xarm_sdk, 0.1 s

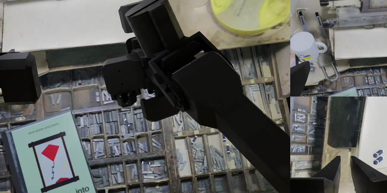R 405 7 144, 54 31 -78, 78 18 60, 11. L 350 224 277, 76 -2 -65, -1 -100 2, 86. Camera 98 12 797, 33 -2 -94, -5 -100 0
right.set_servo_cartesian([405.3, 7.1, 143.8, 142.4, -8.2, 109.0])
right.set_gripper_position(109)
left.set_servo_cartesian([349.5, 224.2, 276.6, 178.2, -49.7, 0.8])
left.set_gripper_position(850)

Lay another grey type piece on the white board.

right.set_servo_cartesian([361.7, 17.3, 39.0, 156.8, -11.7, 99.5])
right.set_gripper_position(105)
left.set_servo_cartesian([349.6, 224.2, 276.8, 178.2, -49.7, 0.8])
